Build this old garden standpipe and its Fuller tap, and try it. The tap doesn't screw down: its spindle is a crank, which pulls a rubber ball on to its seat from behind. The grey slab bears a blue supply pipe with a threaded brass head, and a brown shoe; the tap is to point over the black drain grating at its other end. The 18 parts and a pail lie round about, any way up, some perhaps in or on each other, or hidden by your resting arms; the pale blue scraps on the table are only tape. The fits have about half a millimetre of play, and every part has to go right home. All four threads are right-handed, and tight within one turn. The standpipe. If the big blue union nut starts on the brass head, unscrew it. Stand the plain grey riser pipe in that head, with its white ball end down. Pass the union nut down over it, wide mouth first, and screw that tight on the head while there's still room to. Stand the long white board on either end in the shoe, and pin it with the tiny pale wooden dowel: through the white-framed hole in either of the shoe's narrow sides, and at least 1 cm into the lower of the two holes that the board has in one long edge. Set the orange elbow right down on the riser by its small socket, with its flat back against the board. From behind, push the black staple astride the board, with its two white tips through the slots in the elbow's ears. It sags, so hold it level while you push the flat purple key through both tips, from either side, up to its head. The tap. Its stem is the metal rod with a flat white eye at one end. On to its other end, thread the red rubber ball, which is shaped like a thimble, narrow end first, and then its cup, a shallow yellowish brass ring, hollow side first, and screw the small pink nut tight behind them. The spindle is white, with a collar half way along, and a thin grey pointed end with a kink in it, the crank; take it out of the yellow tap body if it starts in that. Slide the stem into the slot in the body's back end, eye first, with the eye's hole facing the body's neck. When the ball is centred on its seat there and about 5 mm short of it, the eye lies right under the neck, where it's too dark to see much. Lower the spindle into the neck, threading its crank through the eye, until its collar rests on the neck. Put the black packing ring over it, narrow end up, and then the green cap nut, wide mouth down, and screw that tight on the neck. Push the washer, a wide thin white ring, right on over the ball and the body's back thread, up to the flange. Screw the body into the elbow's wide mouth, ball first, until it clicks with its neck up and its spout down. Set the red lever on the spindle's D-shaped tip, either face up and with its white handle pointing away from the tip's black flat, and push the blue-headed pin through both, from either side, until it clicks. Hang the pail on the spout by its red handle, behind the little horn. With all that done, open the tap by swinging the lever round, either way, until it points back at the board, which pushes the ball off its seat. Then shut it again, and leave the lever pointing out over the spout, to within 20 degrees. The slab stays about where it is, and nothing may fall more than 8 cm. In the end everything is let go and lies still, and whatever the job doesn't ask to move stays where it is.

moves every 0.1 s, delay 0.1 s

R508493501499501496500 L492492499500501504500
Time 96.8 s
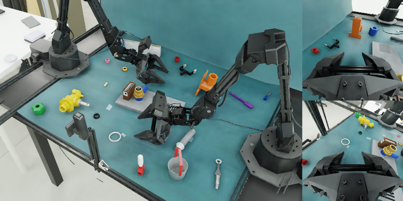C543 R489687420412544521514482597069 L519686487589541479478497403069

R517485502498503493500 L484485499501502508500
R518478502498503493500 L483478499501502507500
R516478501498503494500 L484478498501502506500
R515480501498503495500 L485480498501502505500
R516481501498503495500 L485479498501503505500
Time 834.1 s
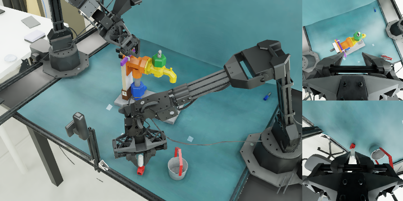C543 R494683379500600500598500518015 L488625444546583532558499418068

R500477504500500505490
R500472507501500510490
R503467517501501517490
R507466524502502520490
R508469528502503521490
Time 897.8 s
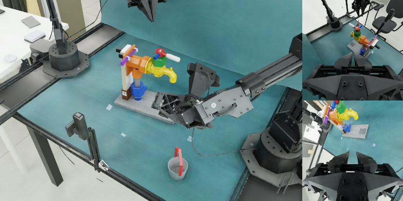C543 R517646397475566571589545489025 L505625493522559422404500473000

R510519480501496490500 L499503499
R509518479501496490500 L499502499
R509518478502496490500 L500502499
R509517478502496490500 L500502499
R508515479501496491500 L500502499
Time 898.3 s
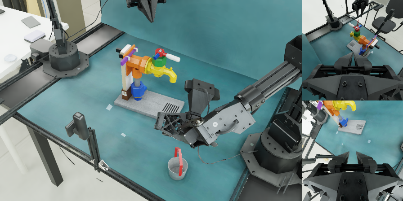C543 R519652388479568570594534495025 L505625493522559422404500473000

R507514480501497492500 L500502499
R507514480501497492500
R507514479501497492500 L500502500
R508514478502496491500 L500502500
R508515477502496491500 L500502500
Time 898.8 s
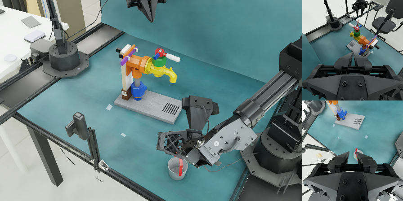C543 R521658377482570569597523502025 L505625493522559422404500473000

R508515478502496491500 L500502500
R508514479501497491500 L500502500
R509516477501496490500 L500503500
R509517476501496490500 L500502500
R508516479502496491500 L500503500
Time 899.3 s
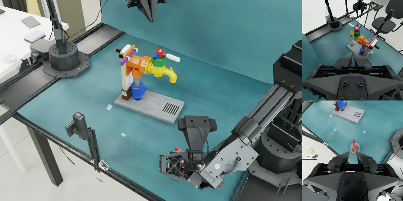C543 R523664366485571569599511510025 L505625493521559422404500473000

R507512484501498493500 L500503500
R506512491501499494500 L500502500
R505512495501499495500 L500502500
R505512497501499496500
R504508498501500497500
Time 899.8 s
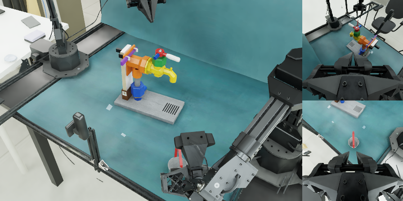C543 R524669361488571569599504513025 L505625493521559422404500473000

R504506502
R503506505
R503507507
R503509510
R504509512
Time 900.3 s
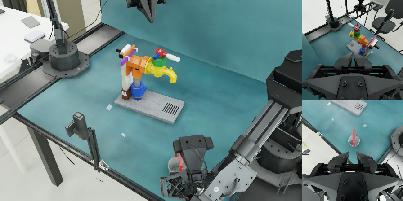C543 R524672360487572568599504515025 L505626493521559422404500474000

R505506511
R505504510
R505503508
R505503508
R505503508
R505503508
R505503508
R505503508
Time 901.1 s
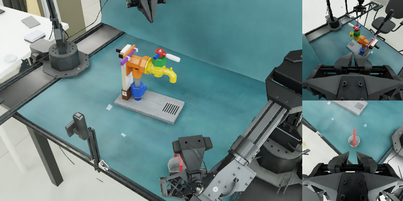C543 R524673361487572569599503515025 L505626493521559422404500474000

R504502507
R503501504
R502500502
hold
hold
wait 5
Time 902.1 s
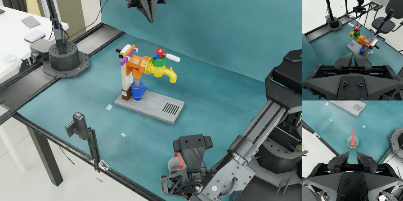C543 R525673363489571570599502514025 L505626493521559422404500474000

hold
R499507507
R498511512
R497511512
R497511511
R498510509
R498510508
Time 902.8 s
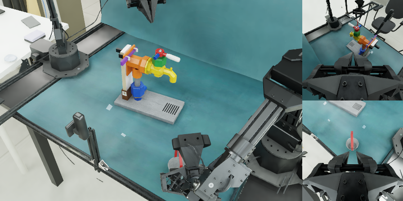C543 R525677367490571569599502513025 L505626493521559422404500474000

R498508507
R498508506
R498508506
R498508506
R499506505
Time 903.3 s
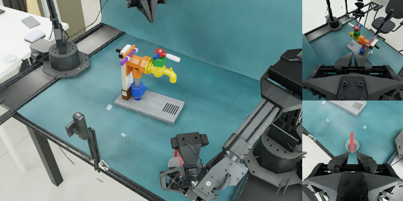C543 R524680370489571569599502513025 L505626493521559422404500474000

R499504503
R499503501
R499502500
hold
hold
R499501500500500500474
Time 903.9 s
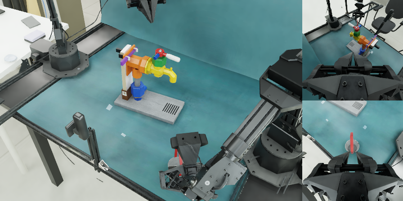C543 R524681371490571569599502513025 L505626493521559422404500474000

R499501500500500500474
R500501500500500500487
R500501500500500500493
R500501500500500500493
R500501500500500500493
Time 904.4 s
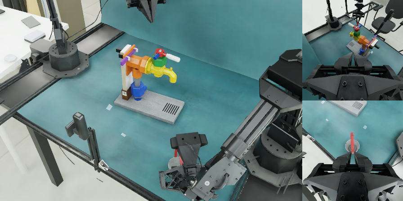C543 R524681371490571570599502513008 L505626493521559422404500474000

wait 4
R500492500
R500485500
R501479506500502500493
R500475511499504501493
R501476522498507502493
R502477531498510502493
R503483529499509501493
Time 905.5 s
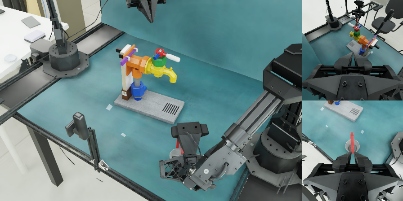C543 R525674377494571570600502507008 L505626493521559422404500474000

R504487526500507500493
R505490522500506500493
R505490524500506501493
R504489528499507501493
R503489527499507501493
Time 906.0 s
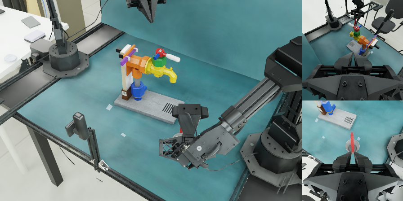C543 R527670389502571570600503494008 L505626493521559422404500474000

R503490526500506501493
R503490524500506501493
R503490522500505500493
R504490525500506500493
R505490527500507500493
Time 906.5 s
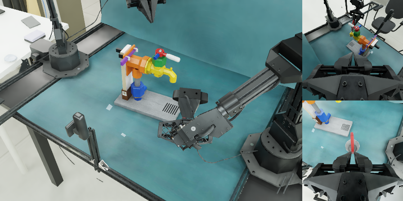C543 R529667400509572569599503484008 L505626493521559422404500474000

R504490527500507501493
R504489527500507501493
R503490524500506501493
R503491523500505501493
R503490524500506501493
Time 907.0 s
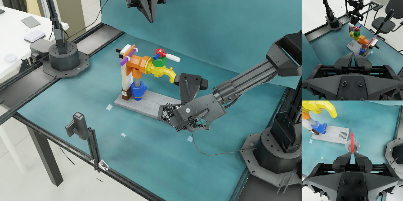C543 R531664411517572568596503472008 L505626493521559422404500474000

R502489525500506501493
R502488527500507501493
R500487529500507502493
R499486531500508503493
R498486531500508503493
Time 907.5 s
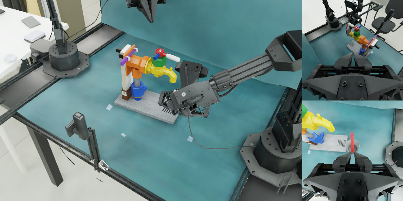C543 R533662423525572565592503461008 L505626493521559422404500474000

R497486528500507502493
R496488521500505502493
R493491516500503502493
R491493513500502501493
R490494512
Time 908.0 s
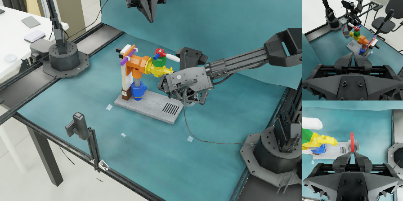C543 R533659432529573562588504454008 L505626493521559422404500474000

R492495508
R491495505
R489495505
R488495505
R488495505
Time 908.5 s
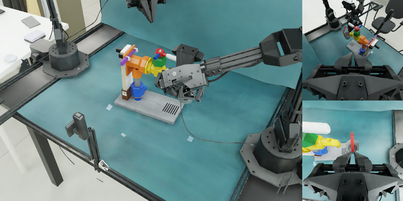C543 R531659435530573562588504453008 L505626493521559422404500474000

R489495505
R492495504
R494495503
R495495502
R495496501
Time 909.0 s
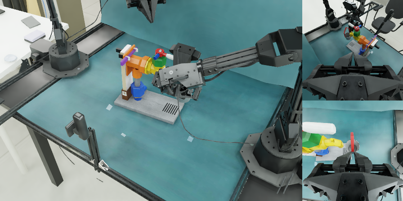C543 R530659436530573562588504453008 L505626493521559422404500474000

R495496501
R497496501
R497497501
R497497501
R497497501
R497497501
R497497501
R498497501
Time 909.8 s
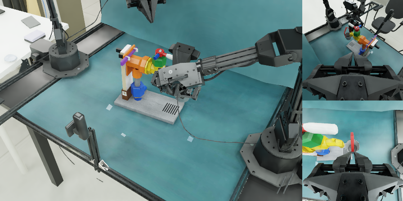C543 R529658436529573562588504453008 L505626493521559422404500474000

R499498500
hold
hold
R492497503500501500493
R485496506
R482496508
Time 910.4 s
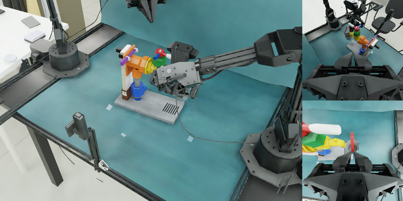C543 R527657437529573562588504453008 L505626493521559422404500474000

R482497508501501500493
R483498508
R484498508
R490498505
R492498505
